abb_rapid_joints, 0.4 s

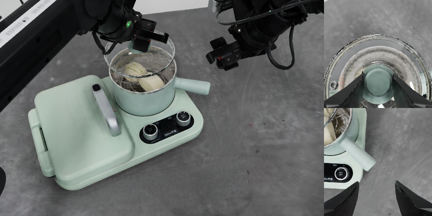R joints 21 89 91 -64 -2 1, 356 -178 218, 39 14 -91, 33 -94 0, 44. L joints -35 117 119 -51 0 -1, 447 -5 223, 52 -36 -77, -56 -83 0, 30. Camera -41 33 620, 60 -11 -79, -18 -98 0
T_ROB_R: MoveAbsJ [20.5,89.1,91.3,-64.2,-1.6,1.2], vmax, fine, tool0;
T_ROB_R: g_MoveTo 44.2;
T_ROB_L: MoveAbsJ [-35.5,117.3,119.3,-51.4,0.4,-0.6], vmax, fine, tool0;
T_ROB_L: g_MoveTo 30.4;

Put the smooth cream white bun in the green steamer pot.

T_ROB_R: MoveAbsJ [20.5,89.0,91.2,-64.2,-1.6,1.1], vmax, fine, tool0;
T_ROB_R: g_MoveTo 43.9;
T_ROB_L: MoveAbsJ [-36.0,118.0,120.0,-51.9,0.2,-0.4], vmax, fine, tool0;
T_ROB_L: g_MoveTo 0.0;
